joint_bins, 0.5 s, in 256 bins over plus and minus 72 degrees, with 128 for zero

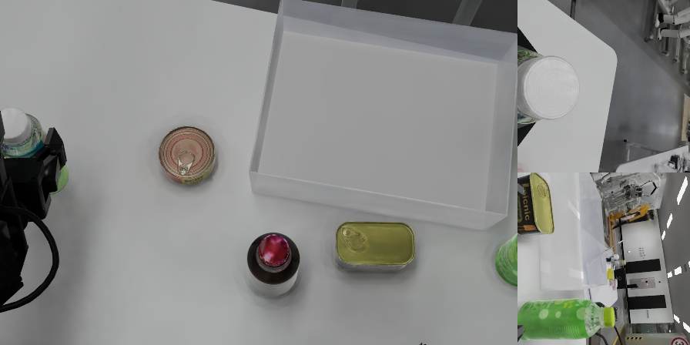R joints 25 -1 2 -93 -6 -17 11, 410 -189 94, 98 18 -12, 17 -98 -11, 107. L joints 4 23 8 -114 42 53 30, 512 372 160, 79 22 -58, 26 -96 0, 54. Camera 232 23 1045, 32 7 -94, 22 -97 0

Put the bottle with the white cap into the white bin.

128 128 128 128 128 128 128 255 118 133 122 124 133 140 123 32
